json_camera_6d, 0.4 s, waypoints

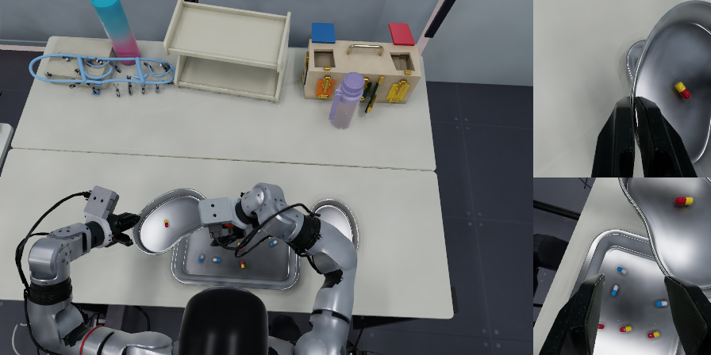R -114 115 843, -69 45 57, -23 -88 41, 45. L -282 86 866, 45 -20 87, 88 23 -41, 4. Camera 982, 2 -40 -91
{"right": {"position": [-0.114, 0.115, 0.843], "rotation": [-0.683, -0.152, -0.714, -0.232, -0.882, 0.410], "gripper": 0.045}, "left": {"position": [-0.282, 0.086, 0.866], "rotation": [0.118, -0.952, -0.283, 0.885, 0.230, -0.406], "gripper": 0.004}}

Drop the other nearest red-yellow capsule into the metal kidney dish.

{"right": {"position": [-0.054, 0.193, 0.938], "rotation": [-0.773, -0.157, -0.615, -0.144, -0.901, 0.410], "gripper": 0.046}, "left": {"position": [-0.282, 0.086, 0.866], "rotation": [0.118, -0.952, -0.284, 0.885, 0.230, -0.405], "gripper": 0.000}}
